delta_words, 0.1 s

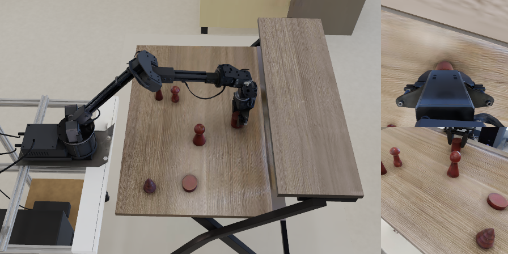R 146 981 760, -1 100 -1, 24 -1 -97, 35. Camera 1016, 1 80 59, 100 -1 0

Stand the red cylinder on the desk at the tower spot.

R left 15 up 19 away 10 cw 3 close 35
